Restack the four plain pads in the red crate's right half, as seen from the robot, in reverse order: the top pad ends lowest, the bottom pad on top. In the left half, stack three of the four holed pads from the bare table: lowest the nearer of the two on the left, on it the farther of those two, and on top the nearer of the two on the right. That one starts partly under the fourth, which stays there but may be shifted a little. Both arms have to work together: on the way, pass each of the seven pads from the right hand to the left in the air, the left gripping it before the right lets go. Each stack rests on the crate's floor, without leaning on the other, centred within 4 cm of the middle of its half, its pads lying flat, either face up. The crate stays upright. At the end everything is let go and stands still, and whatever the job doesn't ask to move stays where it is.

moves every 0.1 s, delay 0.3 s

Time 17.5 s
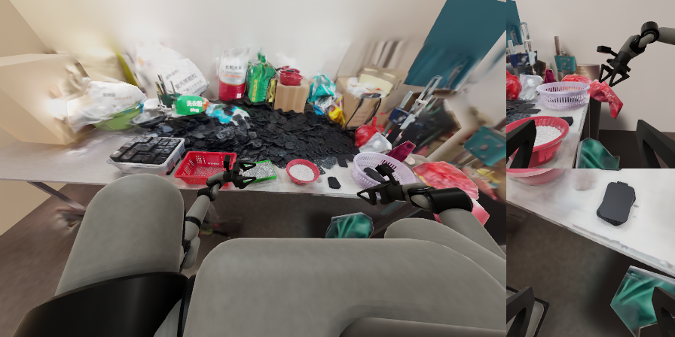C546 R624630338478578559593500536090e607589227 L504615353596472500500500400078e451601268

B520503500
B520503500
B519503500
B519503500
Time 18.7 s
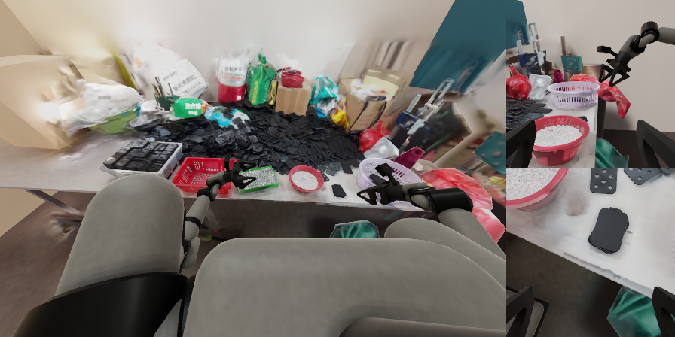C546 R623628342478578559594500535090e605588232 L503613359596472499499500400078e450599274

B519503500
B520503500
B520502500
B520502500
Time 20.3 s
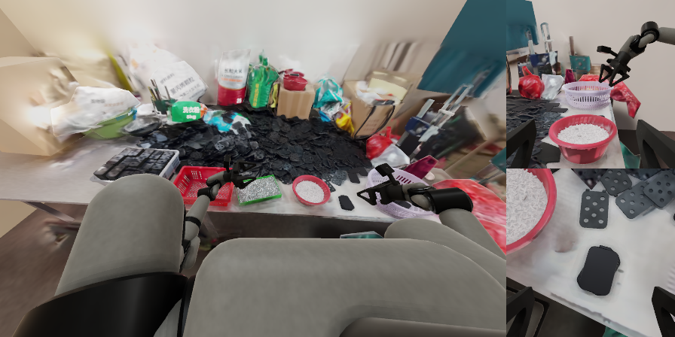C545 R622628342479578559594500534090e603587232 L503612360596472498498500400078e449598275

B514502500
B510502500
B505501500
hold
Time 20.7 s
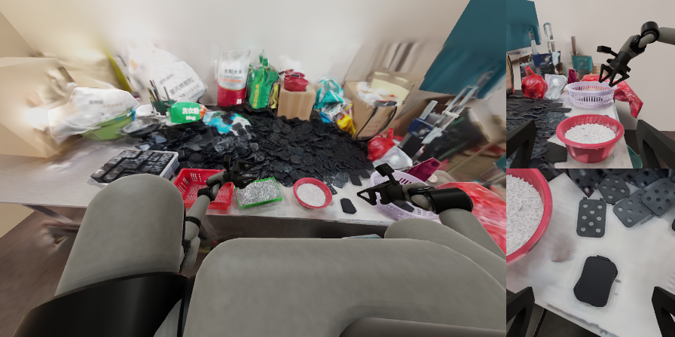C546 R623630339478578559594500534090e605589229 L503614356596472498498500400078e449600271

hold
hold
R500503501498501500500
R500506501496502499500
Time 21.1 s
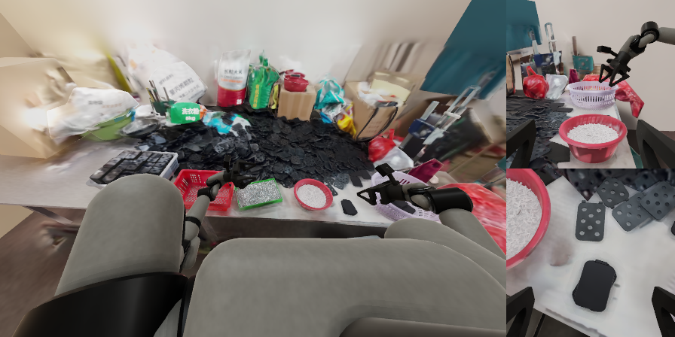C546 R620629338478578559594500535090e604588229 L501614354596472499499500400078e447599268

R501515502490504498500
R501520505486506496500
R504525509481508494496
R505527511478510492500
R506526513477511492494
R506523516478511492500
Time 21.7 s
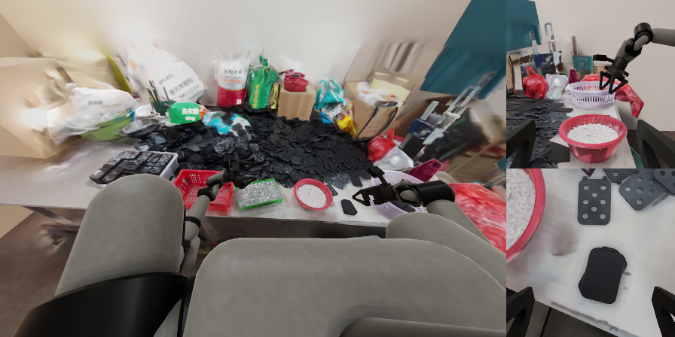C546 R618640338482589542596506528088e606585239 L501614354596472499499500400078e447599268

R506517517482509493500
R500513517486507495500
R500507514491505496500
R499504509494503497500
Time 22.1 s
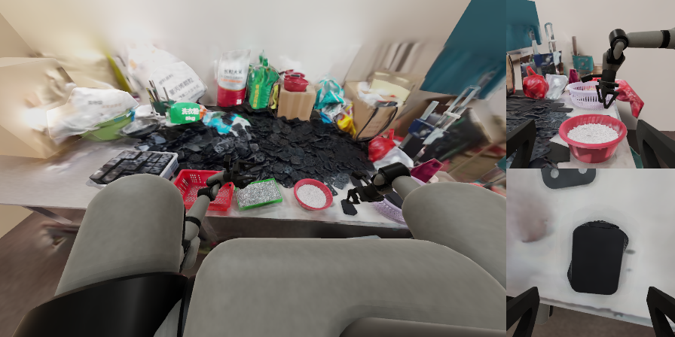C546 R620654339495599510599503513082e606579260 L501614354596472499499500400078e447599268

R497500507
R498500502
hold
hold
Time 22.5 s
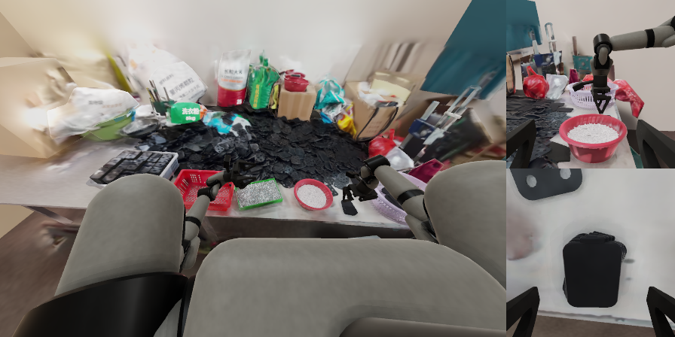C546 R621657343499600501600501507082e602576272 L501614354596472499499500400078e447599268

hold
R500503500
R499506501
R499506501
R499505503
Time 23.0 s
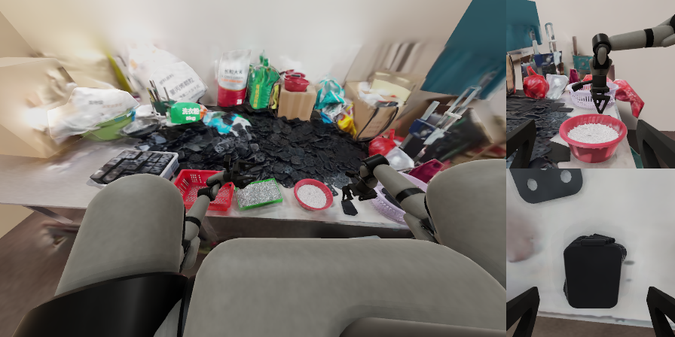C546 R621657342500600500600500507082e601576273 L501614354596472499499500400078e447599268

R499505503
R499505502
R499506502
R500507502
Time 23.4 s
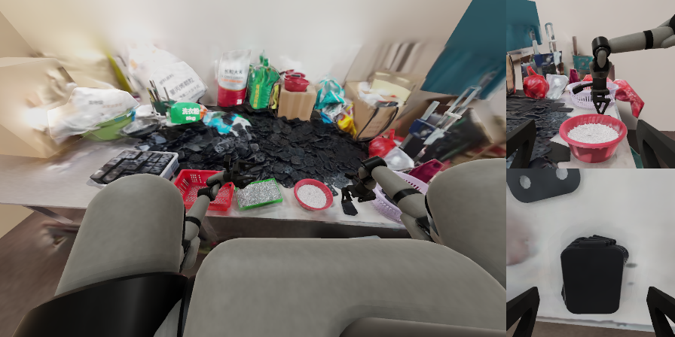C546 R621659342499600500600501506082e600577274 L501614354596472499499500400078e447599268

R499505503
R498505502e499494505
R499506503e499494506
R500504503
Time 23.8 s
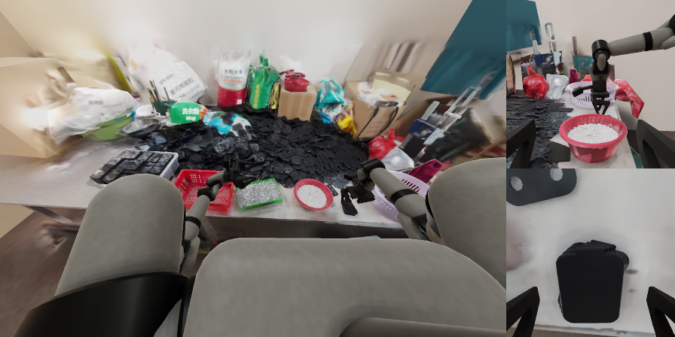C546 R621662342500600499600501506082e599577276 L501614354596472499499500400078e447599268

R502504502
R499505504
R499505503
R499505502
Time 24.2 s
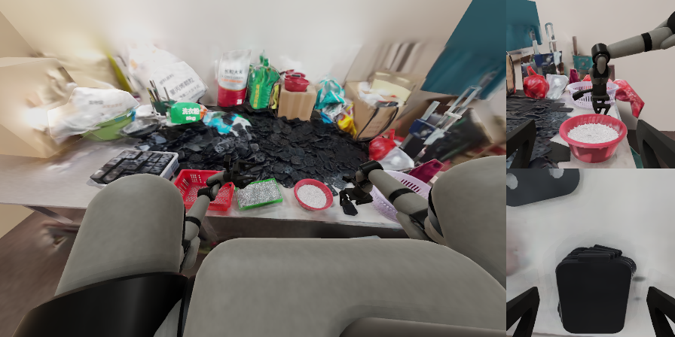C546 R621665342500600499600501507082e598576277 L501614354596472499499500400078e447599268

R500505503
R499503503
R499501502
R498501503
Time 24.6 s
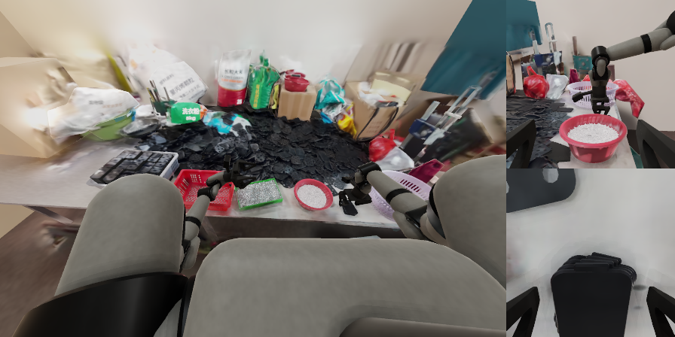C546 R621668342500600499600500507082e597576278 L501614354596472499499500400078e447599268

R499502502
R499502502
R499502502
R499502502
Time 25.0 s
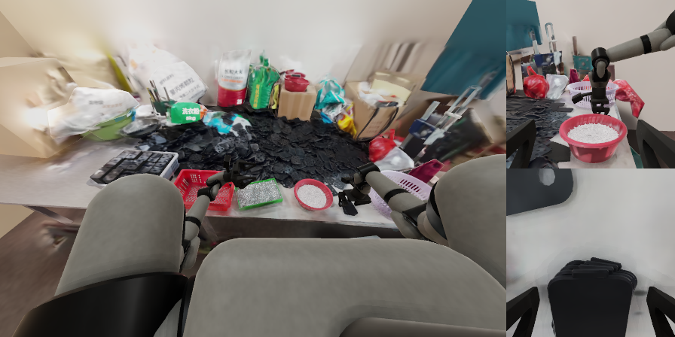C546 R621669342500600499600500507082e596577279 L501614354596472499499500400078e447599268

R499502502
R499503503
R500500500500500500500
R500500500
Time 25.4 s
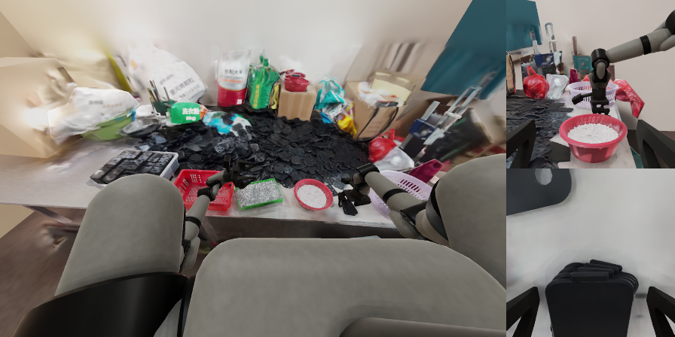C546 R621670342500600499600500506082e595577280 L501614354596472499499500400078e447599268

hold
hold
R500500501
R500501501
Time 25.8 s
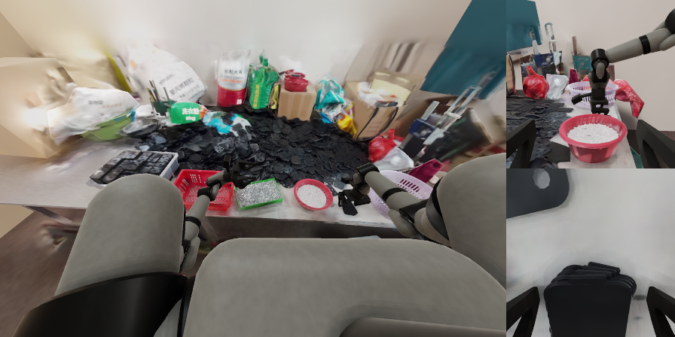C546 R622670343500600499600500506082e595576280 L501614354596472499499500400078e447599268

R499503501
R499503502
R500500500
R500500500500500500500
R500502498
hold
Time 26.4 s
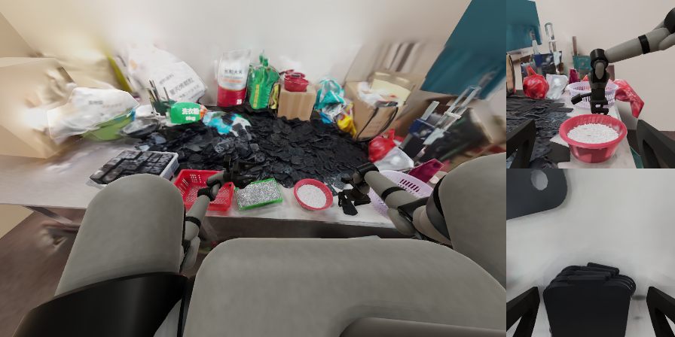C546 R622670343500600498600500505081e594576281 L501614354596472499499500400078e447599268

hold
hold
R500499500
R500498500501499500500
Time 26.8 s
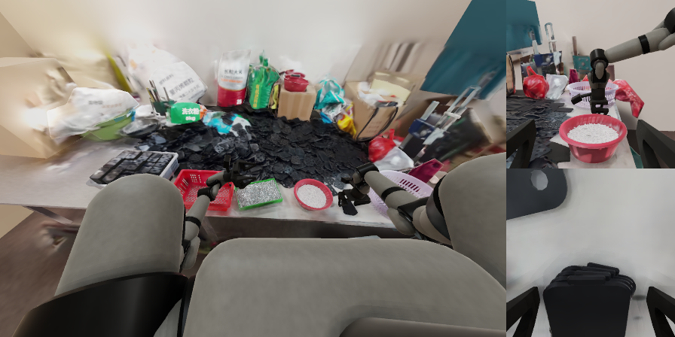C546 R622670343500600498600500505081e595576281 L501614354596472499499500400078e447599268

R499495500
R497494499501499500500
R497493500501499500492
R500492500500500500492
R501494499500501500495
R500494500
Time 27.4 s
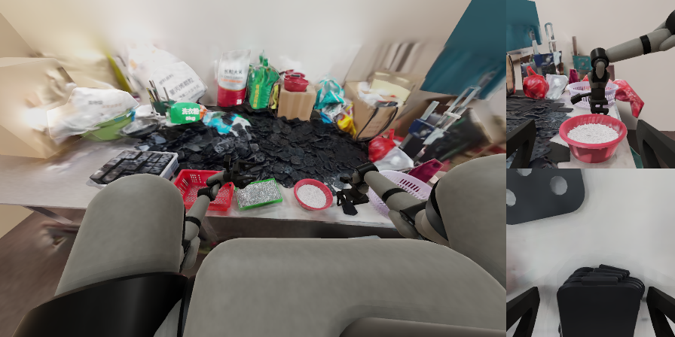C546 R619668344499600500600501508078e596577279 L501614354596472499499500400078e447599268

R500495501
R502498498
R502499498
R501498499
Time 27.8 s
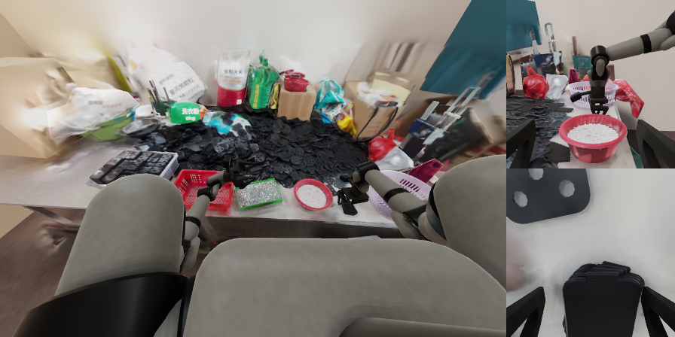C546 R619667344499600501600501508073e596577278 L501614354596472499499500400078e447599268

R501498500
hold
hold
hold
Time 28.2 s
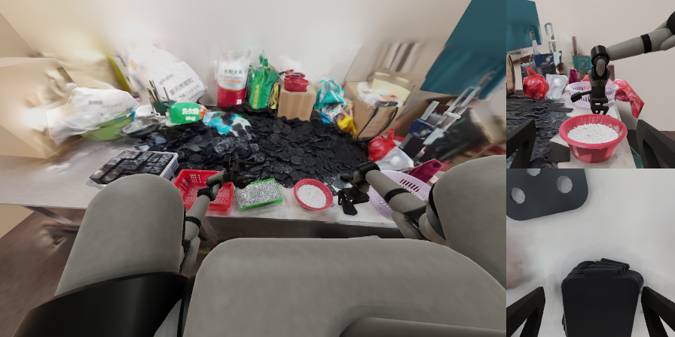C546 R619667344499600500600501507073e597577278 L501614354596472499499500400078e447599268

R500499500
R500498500
R500498500
R500498501
R500498500
R500498500
hold
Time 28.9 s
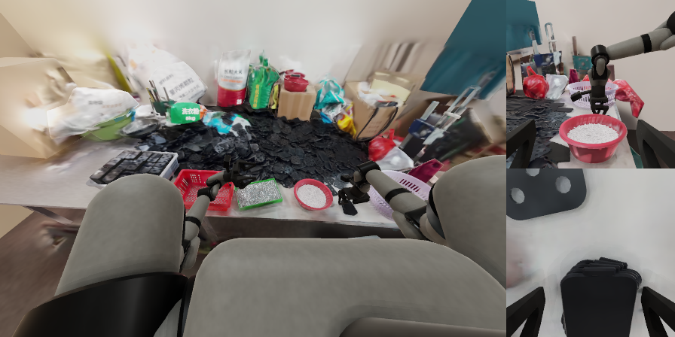C546 R619666344499600500600501507073e597577278 L501614354596472499499500400078e447599268

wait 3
R499499500499500500472
R499499500500500500472
R499500500500499500485
R499501499499499500492
R501499500500500500492
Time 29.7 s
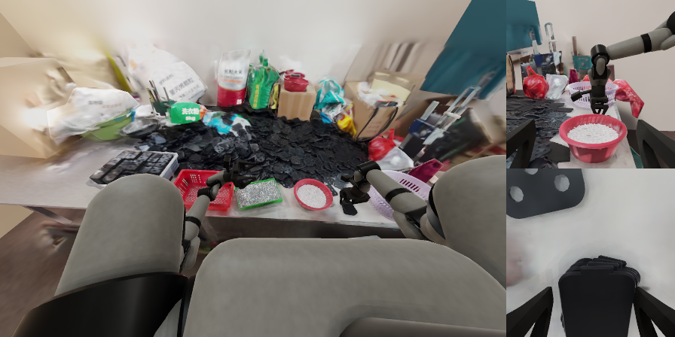C546 R620666344499600500600501507054e597577278 L501614354596472499499500400078e447599268

R500500500500500500492
hold
hold
hold
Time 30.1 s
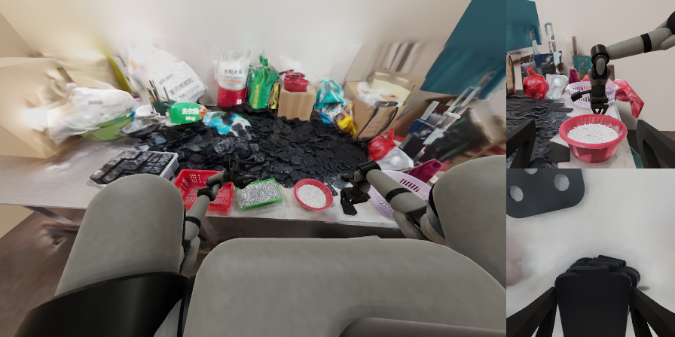C546 R620666344499600500600501507054e597576278 L501614354596472499499500400078e447599268

hold
R500497500
R500494500 L501500500
R501484500 L502500500
R500476499 L502500499e491493504
R493463500504496504490 L503500499e489491504
R484454501508492508490 L503500500
R475457499512488512490 L502499501
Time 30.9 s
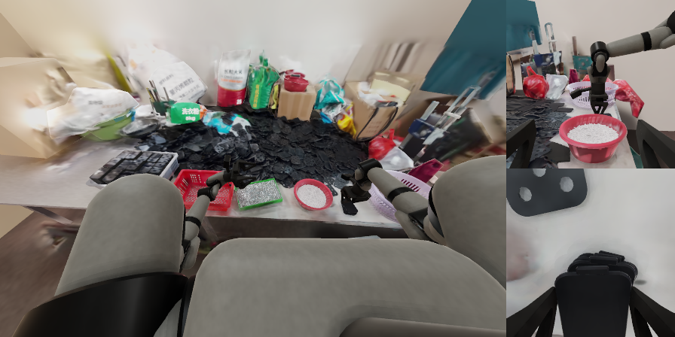C546 R619660344499600500600501507054e600575275 L501613354596471500500501400078e447599269

R466465498514485516490e527485463 L505499500
R456475496514483518490e522487465 L507500499
R456476497514483517490 L508500499e496494504
R452478499515483518490 L509500499e496494505
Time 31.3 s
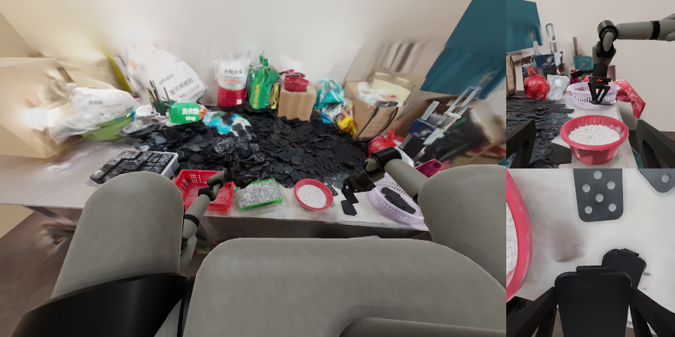C546 R608641348480596518596515525054e609572264 L502614354596472500500500400078e445597270

R448480499516482518490 L508499500500501501500
R445484498515482518490 L507500501
R444486498515483519490 L508500502
R443483501516483519490 L510501500
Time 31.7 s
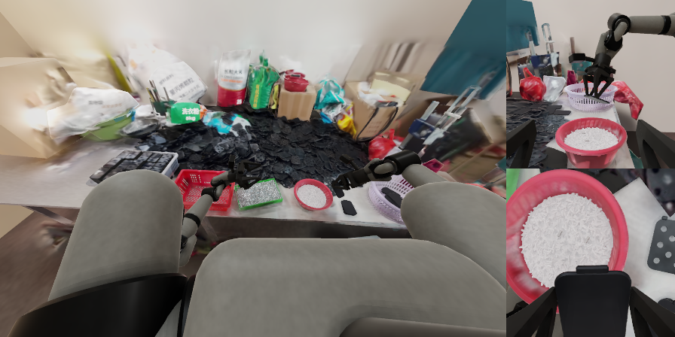C546 R589631350452582531581527552054e614570253 L506613353596472498498500400078e445596271

R444480503516483519490 L511501499
R442479504516482519490 L511499499e499496504
R443480504517482519490 L510499499e498495504
R445476507518483519490 L507499500
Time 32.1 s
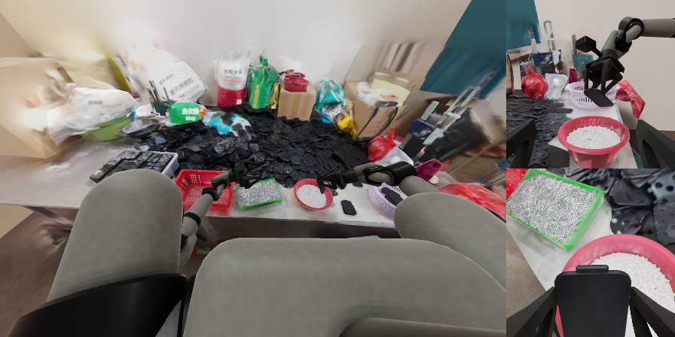C546 R567624350426559533558530576054e612576249 L507614354596473499499500400078e445596272

R447476507518484519490 L505499501
R445477506517483519490 L505499501
R446477506517484518490 L505499500
R453478507515486516490 L505499500
